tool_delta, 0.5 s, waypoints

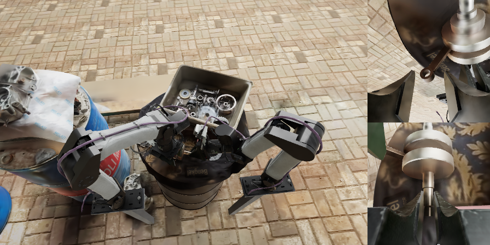R 16 823 347, -92 37 12, 22 22 95, 14. L -54 768 298, 1 100 -2, 51 2 86, 44. Camera 865, -2 85 52, 100 2 0

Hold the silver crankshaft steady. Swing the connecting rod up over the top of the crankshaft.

R501502500499500500486 L508536496510486489495
